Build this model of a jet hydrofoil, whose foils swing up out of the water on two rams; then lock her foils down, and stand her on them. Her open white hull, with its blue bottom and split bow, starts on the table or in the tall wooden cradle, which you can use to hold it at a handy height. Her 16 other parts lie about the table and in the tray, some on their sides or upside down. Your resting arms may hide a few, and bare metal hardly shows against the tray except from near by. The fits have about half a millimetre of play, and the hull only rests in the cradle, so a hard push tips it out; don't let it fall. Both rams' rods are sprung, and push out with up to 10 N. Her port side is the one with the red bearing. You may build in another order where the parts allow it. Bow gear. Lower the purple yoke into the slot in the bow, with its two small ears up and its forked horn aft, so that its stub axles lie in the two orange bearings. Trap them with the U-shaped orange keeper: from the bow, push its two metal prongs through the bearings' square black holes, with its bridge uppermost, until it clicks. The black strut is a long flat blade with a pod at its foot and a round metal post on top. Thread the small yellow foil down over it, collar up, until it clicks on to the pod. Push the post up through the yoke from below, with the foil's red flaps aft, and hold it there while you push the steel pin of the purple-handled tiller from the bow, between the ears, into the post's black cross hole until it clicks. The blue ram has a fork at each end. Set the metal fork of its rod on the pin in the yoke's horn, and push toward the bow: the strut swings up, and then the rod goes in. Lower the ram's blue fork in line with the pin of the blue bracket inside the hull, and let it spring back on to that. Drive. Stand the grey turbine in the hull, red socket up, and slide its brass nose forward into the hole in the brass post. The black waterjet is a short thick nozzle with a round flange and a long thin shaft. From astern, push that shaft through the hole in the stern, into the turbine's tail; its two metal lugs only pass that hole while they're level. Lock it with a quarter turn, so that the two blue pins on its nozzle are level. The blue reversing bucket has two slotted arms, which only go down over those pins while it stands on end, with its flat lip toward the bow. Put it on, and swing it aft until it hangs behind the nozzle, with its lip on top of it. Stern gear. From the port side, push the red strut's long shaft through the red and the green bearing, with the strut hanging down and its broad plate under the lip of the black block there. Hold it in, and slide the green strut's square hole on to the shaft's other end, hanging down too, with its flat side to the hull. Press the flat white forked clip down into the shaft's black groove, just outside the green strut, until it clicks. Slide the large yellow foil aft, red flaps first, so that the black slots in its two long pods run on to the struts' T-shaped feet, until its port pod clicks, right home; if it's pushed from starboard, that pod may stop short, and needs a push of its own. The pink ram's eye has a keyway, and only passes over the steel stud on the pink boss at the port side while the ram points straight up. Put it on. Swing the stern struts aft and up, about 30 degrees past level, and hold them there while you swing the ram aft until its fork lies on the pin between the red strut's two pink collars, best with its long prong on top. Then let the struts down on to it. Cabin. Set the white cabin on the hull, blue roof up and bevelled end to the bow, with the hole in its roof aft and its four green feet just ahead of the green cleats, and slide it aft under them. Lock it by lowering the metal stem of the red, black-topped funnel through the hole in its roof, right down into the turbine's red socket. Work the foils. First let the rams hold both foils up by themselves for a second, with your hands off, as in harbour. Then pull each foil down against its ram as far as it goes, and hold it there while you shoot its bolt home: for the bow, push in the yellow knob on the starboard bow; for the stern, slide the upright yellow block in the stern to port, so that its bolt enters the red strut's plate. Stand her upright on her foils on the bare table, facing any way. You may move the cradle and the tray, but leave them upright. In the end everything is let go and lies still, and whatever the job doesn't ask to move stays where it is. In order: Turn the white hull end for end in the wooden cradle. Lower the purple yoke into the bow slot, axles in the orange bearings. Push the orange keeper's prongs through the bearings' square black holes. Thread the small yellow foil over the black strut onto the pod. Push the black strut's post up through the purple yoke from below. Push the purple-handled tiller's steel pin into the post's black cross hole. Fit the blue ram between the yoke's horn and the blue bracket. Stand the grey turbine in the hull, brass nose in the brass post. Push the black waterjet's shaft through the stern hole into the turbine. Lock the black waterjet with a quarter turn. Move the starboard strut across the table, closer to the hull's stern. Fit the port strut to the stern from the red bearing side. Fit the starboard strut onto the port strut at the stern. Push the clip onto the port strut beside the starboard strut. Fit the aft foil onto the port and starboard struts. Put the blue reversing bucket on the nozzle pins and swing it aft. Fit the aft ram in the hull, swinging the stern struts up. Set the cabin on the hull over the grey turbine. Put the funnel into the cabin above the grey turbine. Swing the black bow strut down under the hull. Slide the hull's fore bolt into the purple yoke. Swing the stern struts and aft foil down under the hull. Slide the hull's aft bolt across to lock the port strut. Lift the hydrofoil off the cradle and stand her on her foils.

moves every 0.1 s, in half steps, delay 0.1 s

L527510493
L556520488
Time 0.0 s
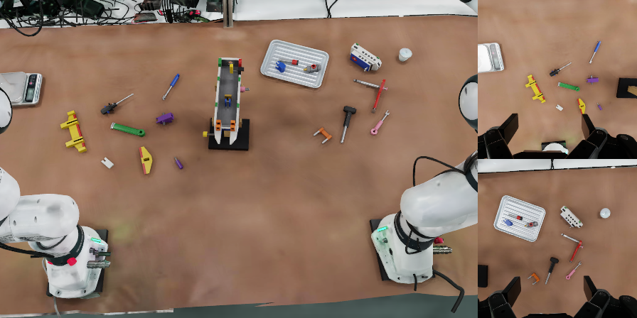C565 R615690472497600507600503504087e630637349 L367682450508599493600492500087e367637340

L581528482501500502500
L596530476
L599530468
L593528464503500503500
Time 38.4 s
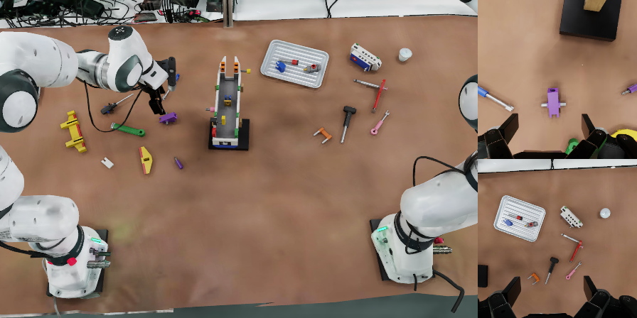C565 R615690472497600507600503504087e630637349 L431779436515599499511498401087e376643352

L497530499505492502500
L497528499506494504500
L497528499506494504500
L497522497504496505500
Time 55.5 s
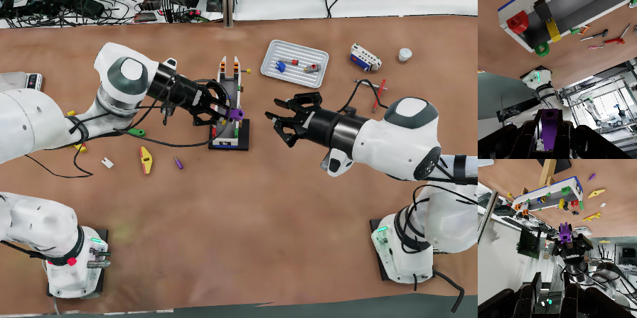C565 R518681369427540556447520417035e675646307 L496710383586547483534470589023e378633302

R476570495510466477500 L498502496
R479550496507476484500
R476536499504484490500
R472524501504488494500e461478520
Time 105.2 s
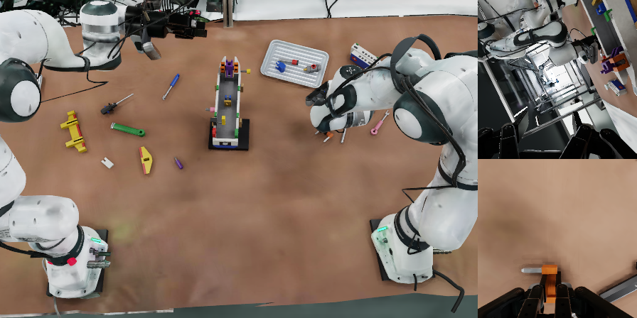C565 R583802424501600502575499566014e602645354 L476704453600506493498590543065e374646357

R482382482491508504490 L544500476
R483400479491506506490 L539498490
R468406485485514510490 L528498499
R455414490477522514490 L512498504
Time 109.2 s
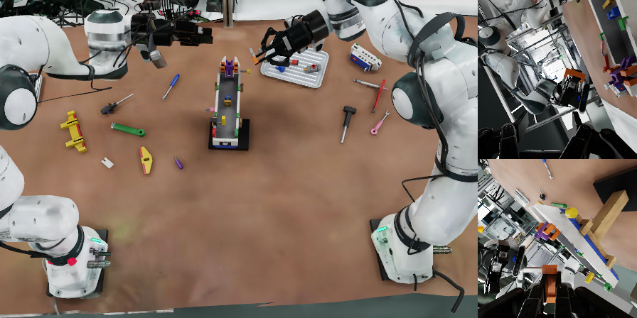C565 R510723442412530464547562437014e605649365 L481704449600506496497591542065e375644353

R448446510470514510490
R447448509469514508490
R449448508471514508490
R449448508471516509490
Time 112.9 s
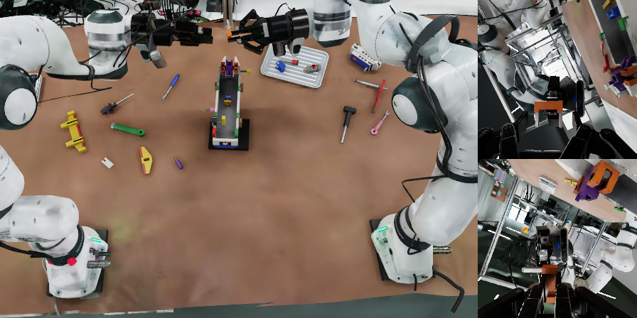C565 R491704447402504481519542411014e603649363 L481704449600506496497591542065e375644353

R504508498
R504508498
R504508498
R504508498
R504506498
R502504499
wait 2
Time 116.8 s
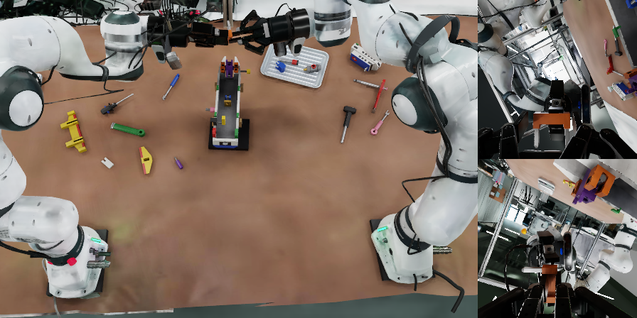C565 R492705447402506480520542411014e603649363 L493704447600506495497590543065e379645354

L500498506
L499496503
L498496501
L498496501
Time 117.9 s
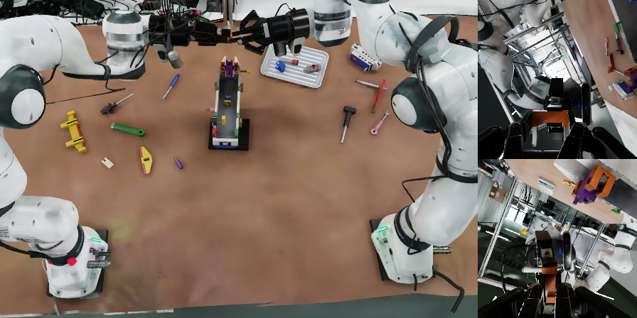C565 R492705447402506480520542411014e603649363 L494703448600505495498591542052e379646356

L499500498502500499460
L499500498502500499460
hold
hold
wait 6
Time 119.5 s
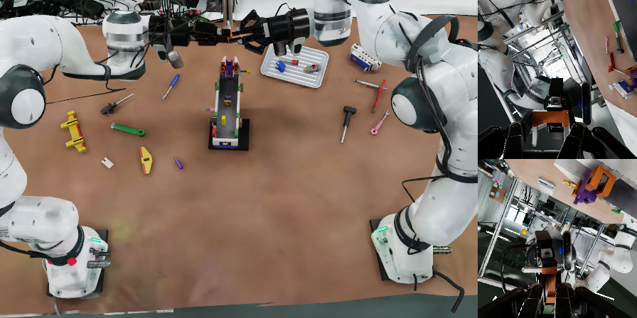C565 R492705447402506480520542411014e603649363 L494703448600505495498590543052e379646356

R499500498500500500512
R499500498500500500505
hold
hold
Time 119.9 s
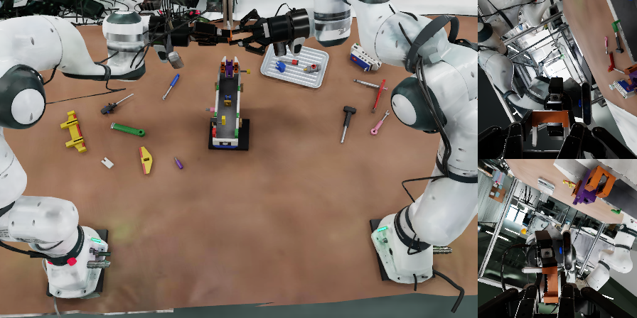C565 R492705447402506480520542411026e603649363 L494704448600505495498590544052e379646356

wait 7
R531496507
R559494513498502501500
R587490518
R591496528482504499500
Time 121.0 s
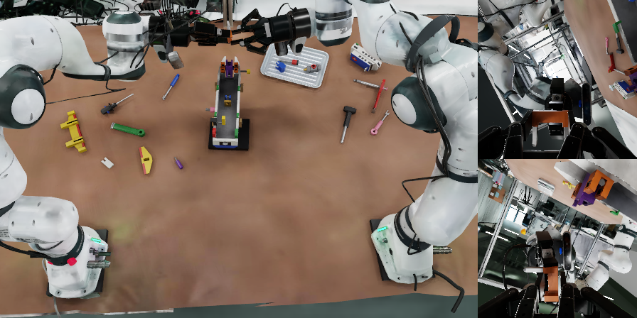C565 R494706448402506480521542411026e604649363 L494704448600504495498590543052e379646356

R584500531468504496500
R556508527458506491500
R530514525453506491500
R512522523451506492500
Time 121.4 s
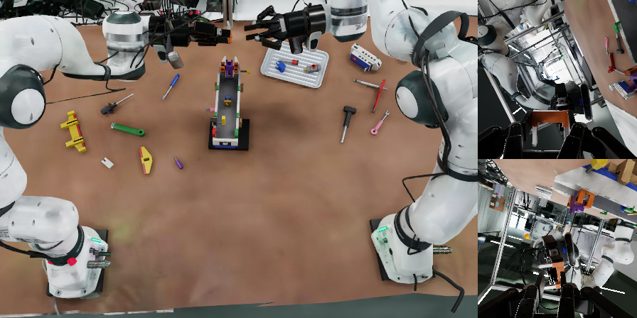C565 R505707454402506482519527406026e607649365 L494704448600504495498590543052e379646356

R502528527451506492500
R499534535451506492500 L504488490513508505490
R497532545451508492500 L511480480526516511490
R494530550451508492500 L517472472537524517490
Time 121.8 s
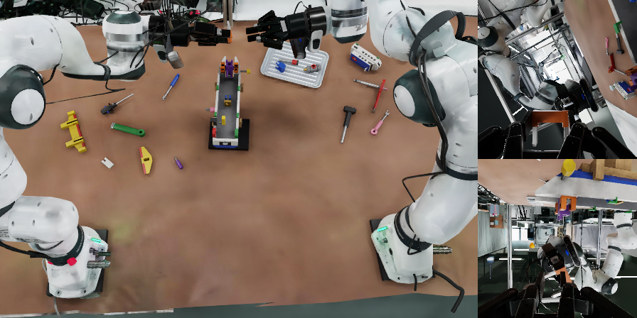C565 R505711456402508482518501402026e606650367 L494703447600505494498590544052e379646355

R493526552449510493500 L521466472544526519490
R492526555449510493500 L522468476548528517490
R492524555449510493500 L521474476550530516490
R491526558452512494500 L518484482550530516490
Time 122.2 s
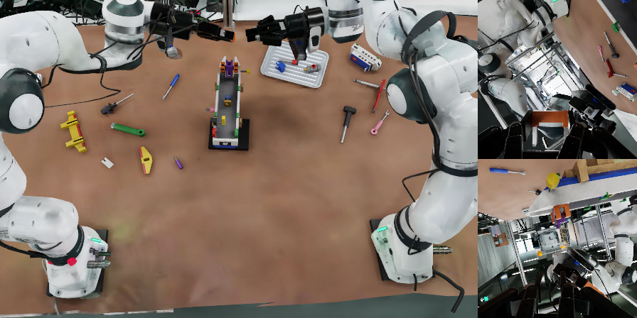C565 R505716460402509483514474405026e604654370 L497698441597517483496580560052e380644353

R491526558452512494500 L516492485551532514490
R489526558452512494500 L513500488551532514490
R489526558452512494500 L511506491551532514490
R490526560452512494500 L511512495548534513490
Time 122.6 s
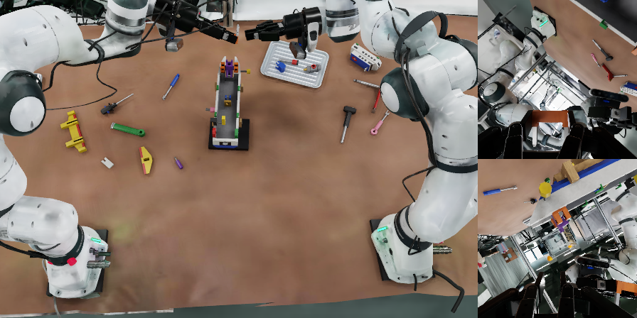C565 R505720465402511484509450414026e603657374 L499695437592531474500564577052e381644352

R490526560451512492500 L510516498548534513490
R492526559449512493500 L510522503548536511490
R491526558451512492500 L509526507548536511490
R491526558451512492500 L509530511546538512490
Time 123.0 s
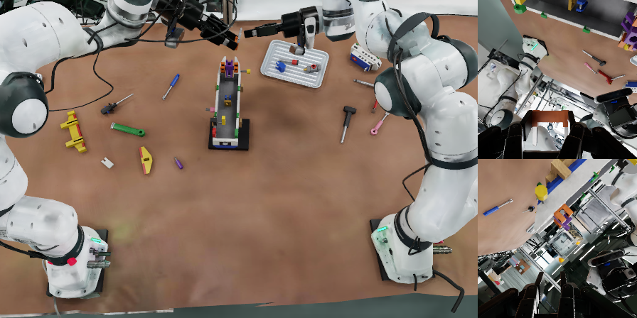C565 R504724470402512485502429429026e602662378 L499697433584545469508545589052e383644352

R492528555451512492500 L509530516545538510490
R495520545466510497500 L506530519545540510490
R497512534482506499500 L505532522545540510490
R498504527494504500500 L504532524545542510490
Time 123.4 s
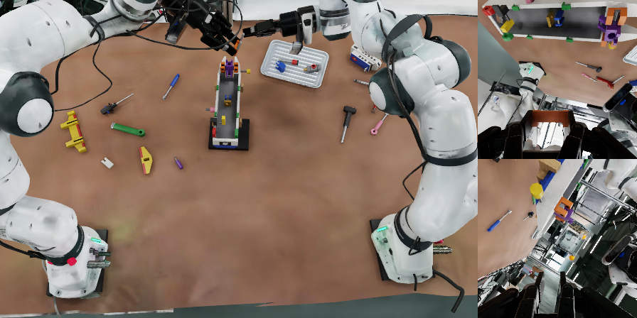C565 R503729475402513486496415448026e601666381 L499700432573560467523524594051e385646354

R498498522 L502532527543542510490
R499496520 L503532529543542510490
R499496518 L503532533541542511490
R500498517 L502534536541544511490
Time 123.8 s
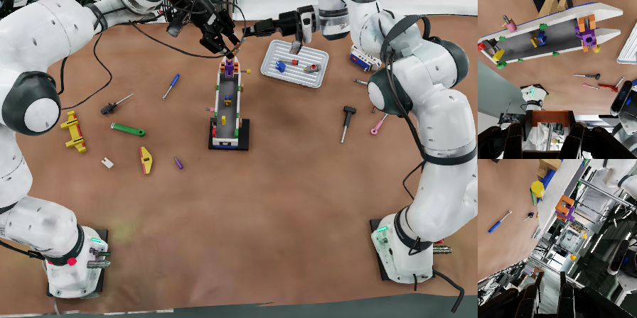C565 R503728476402513486496415448026e600667382 L498704433563571468537510593051e388648356

R500500515 L501534539541544511490
R499500513 L500534541541544511490
R498500512 L500532543539544512490
R498500512 L498532544539544512490
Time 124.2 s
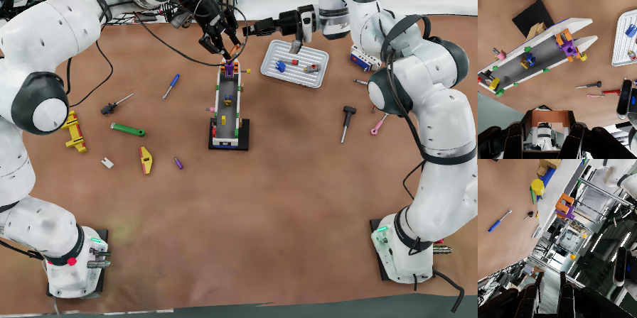C565 R503728476402513486496414448026e601667382 L496708436551581472553495584051e391650358

R500500511 L499530546538546513490
R499500509 L500532548538546515490
R501500508 L501532549538546515490
R500500506 L502530553536546515490
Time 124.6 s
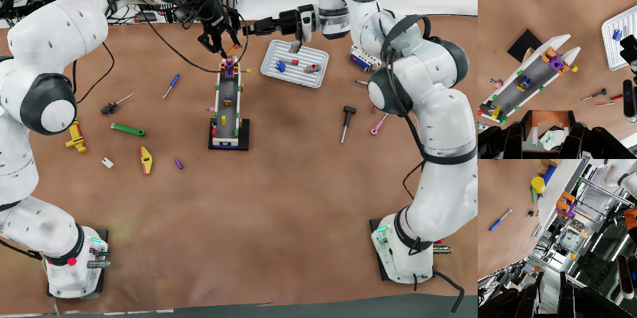C565 R503728477402513486496414448026e601667383 L494712440537591481571485569051e394652359

R500500504 L500530554536546515490
R500500504 L501530556535546518490
R500500504 L502530558535546518490
R500500504 L504534559535546518490
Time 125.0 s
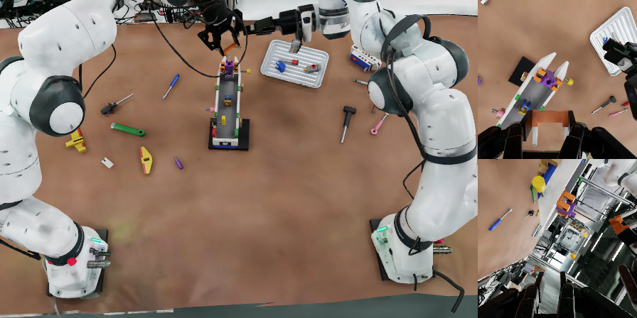C565 R503728477402513487496414448026e601667383 L493715445527596490583482553051e398654360

L505536561534546519490
L507540564534546521490
L510542567536546520490
L515546567536546520490
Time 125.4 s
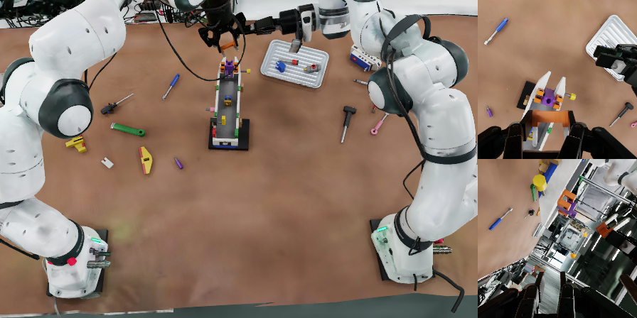C565 R503728478402513487496414448026e601668383 L491719450515599501593486532051e401657360

L516548567534546521490
L514554566535546522490
L513556564533546523490
L511546549524536516490
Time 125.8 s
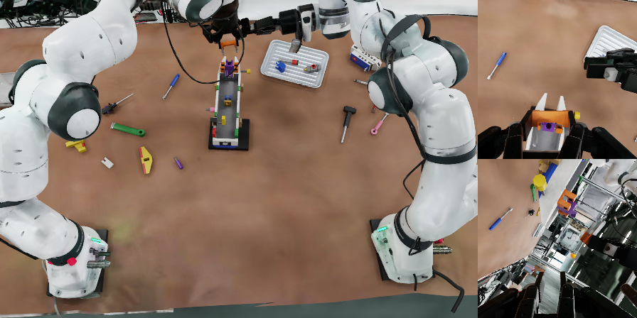C565 R503728478402513487496414448026e601668383 L491725458505599516599493512051e405659361

L510548535515528511490
L507546527512520508490
L505544524509518507490
L506542521509516505490
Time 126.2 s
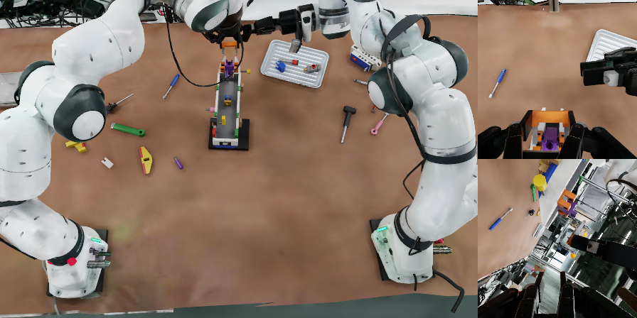C565 R503728478402513487496414448026e601668383 L492731462501597523600498502051e406660361

L509536518506514504490
L509532516505514502490
L510532513505512502490
L510532513505512502490
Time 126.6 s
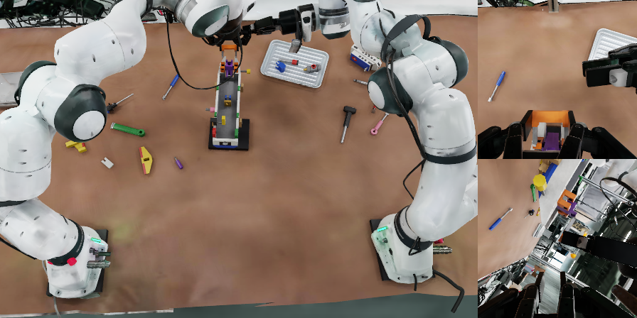C565 R503728478402513487496414448026e601668383 L492734462501597525600499500051e406661361

L510534513503510503490
L510530513503510503490
L510524513503510501490
L510520515504510500490
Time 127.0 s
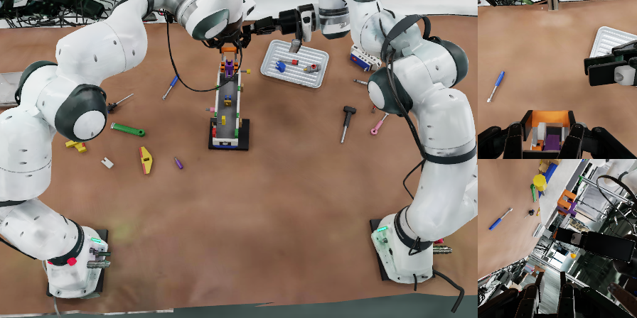C565 R503728478402513487496414448026e601668383 L491737462500597525600500500051e406661361

L510516515504510500490
L510514513504510500490
L510514513503510501490
L509514511503510503490
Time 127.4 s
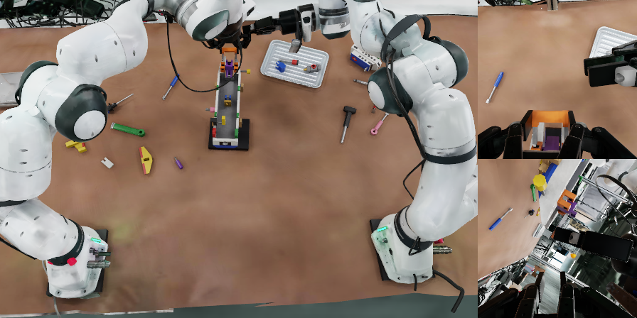C565 R503728478402513487496414448026e601668383 L492738463501597525600499500051e407661362

L509512511503510503490
L509512511503510503490
L509514511503510501490
L509514511503510501490
L509514511503510501490
L509514511503510501490
L509514511503510501490
L509512511503508501490
L506510510
L505504507
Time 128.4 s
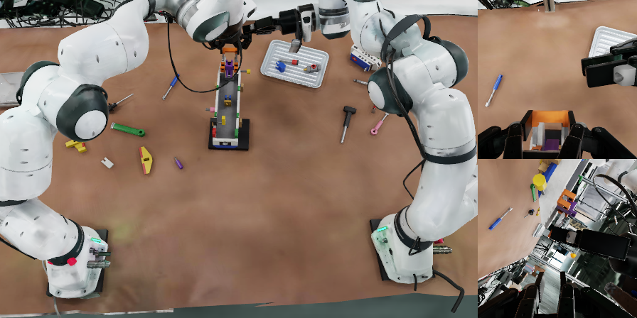C565 R503728478402513487496414448026e601668383 L492739463501597526600500497051e407662362

L504500505
L504496505
L504496505
L504496505
L504496505
L504496505
L504496505
L503498503
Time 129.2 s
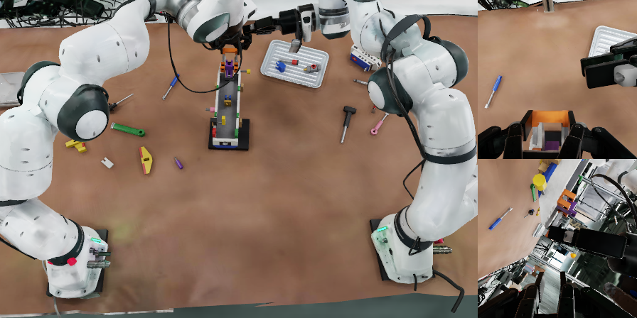C565 R503728478402513487496414448026e601668383 L492739464501596526600500496051e407662362

L503498503
hold
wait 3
L501502497
L500502496501500502490
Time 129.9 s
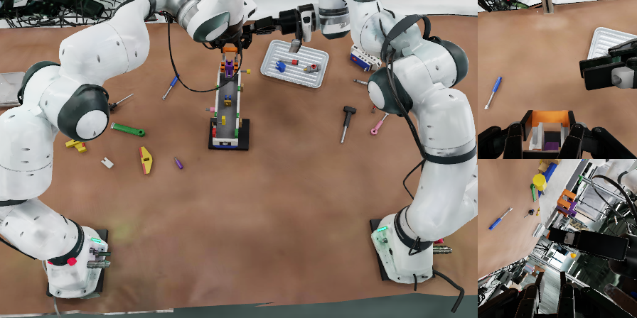C565 R503728478402513487496414448026e601668383 L492739464501596527600500495051e407662362

L499502492
L498502490502500504490
L497502488
L497502486
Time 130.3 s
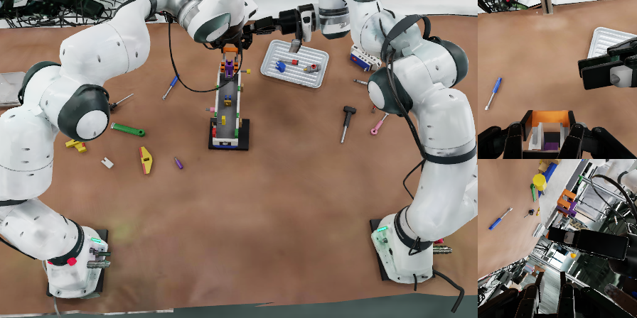C565 R503728478402513487496414448026e601668383 L493739464501596527600501495051e407662362

L497502486
L495502487
L493502488
L493502488
L493502488
L493502488
L493502488
L494502490
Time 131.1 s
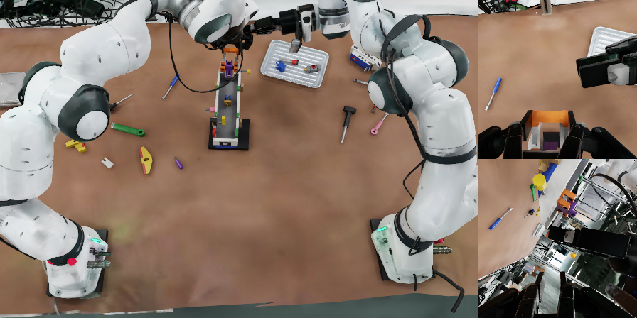C565 R503728478402513487496414448026e601668383 L493739464500596527600501494051e407662362

L494500490
L493496492
L493494494
L494492496
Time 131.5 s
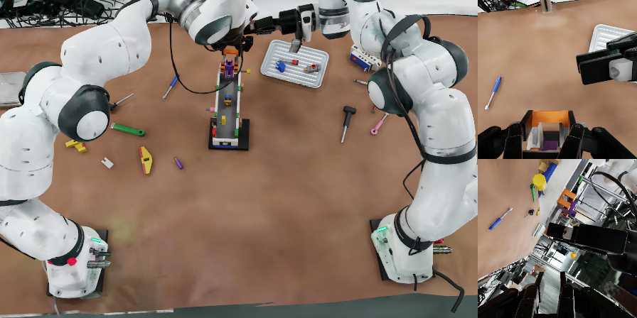C565 R503728478402513487496414448026e601668383 L493740463500596527600502494051e407662362

L494492496
L494492496
L494492496
L494492496
L494494496
L494496496
L494498496
L497500497
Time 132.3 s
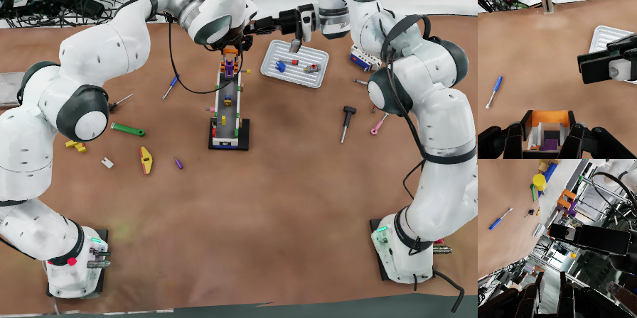C565 R503728478402513487496414448026e601668383 L493739463500596527600502495051e407661362

L498502501
hold
L499502503
L500502504
L500502504
L501502502
L500502500
L499502498
L500500496
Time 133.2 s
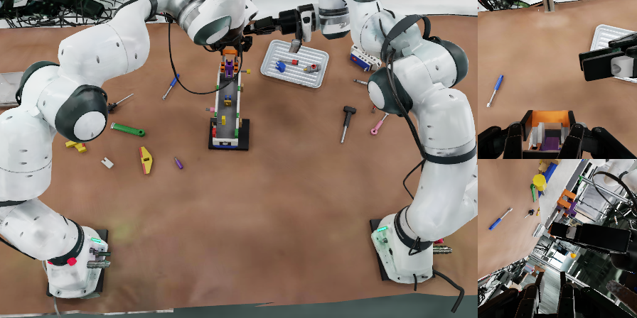C565 R503728478402513487496414448026e601668383 L492739462499596527600502495051e407661361

L500500496
L502500495
L502500495
L503500497
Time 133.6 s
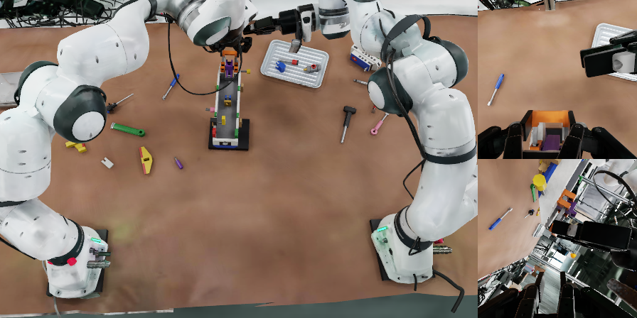C565 R503728478402513487496414448026e601668383 L492739461499596527600502495051e407660361

L503500497
L500500496
L500500496
L501500493
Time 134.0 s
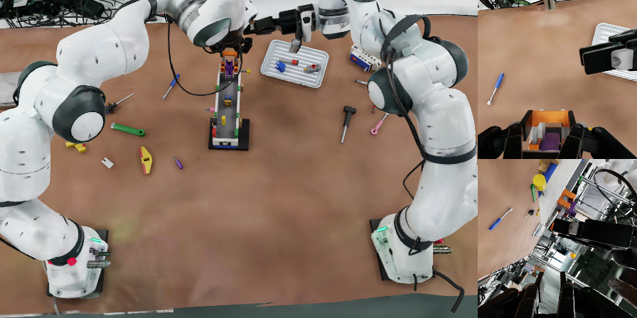C565 R503728478402513487496414448026e601668383 L492739460499596527600502496051e406660360

L500500494
L500500496
L500500496
L500500496
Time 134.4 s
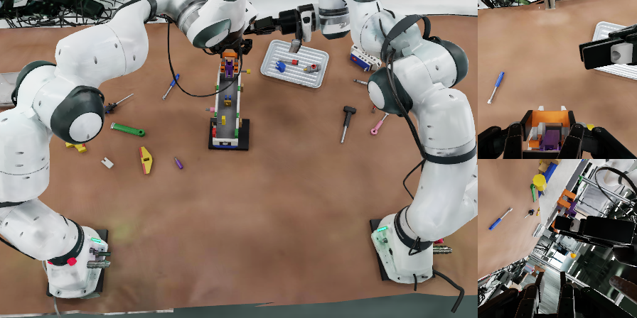C565 R503728478402513487496414448026e601668383 L492739459499596527600502496051e406659359

hold
hold
hold
hold
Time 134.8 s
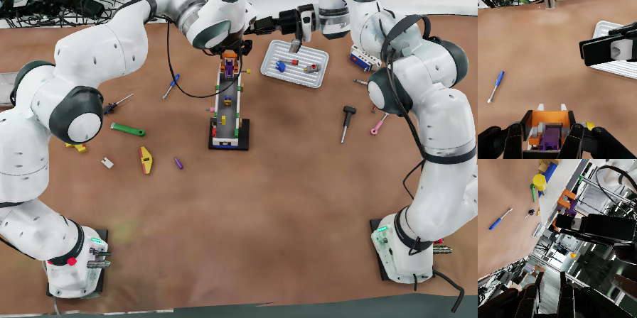C565 R503728478402513487496414448026e601668383 L492739458499596527600502496051e406658359

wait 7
L502500499
L501500497
L500500494
L501500491
L500500489
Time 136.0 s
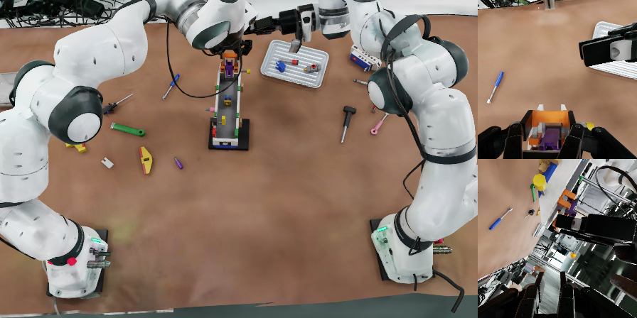C565 R503728478402513487496414448026e601668383 L492739458499596527600502495051e406658359

L500500489
L501500491
L501500491
L500500494
